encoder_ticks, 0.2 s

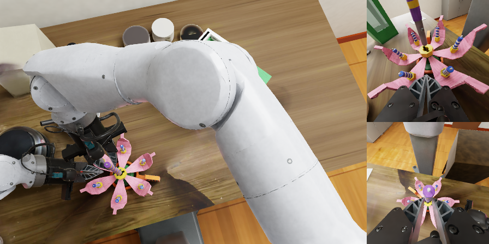R joints 6 -104 -43 -60 49 -50 78, 273 78 170, -56 -12 -82, -21 98 0, 12. L joints 19 -36 37 -83 -28 -33 -29, 292 137 29, -12 -74 -66, -93 32 -19, 0. Camera 142 -34 870, 26 -11 -96, -27 -96 4
2122,867,1562,1363,2601,1483,2936,12,2264,1637,2472,1109,1734,1676,1724,0

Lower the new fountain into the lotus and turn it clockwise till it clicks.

2114,866,1558,1367,2594,1480,2930,0,2264,1637,2472,1109,1734,1676,1724,0
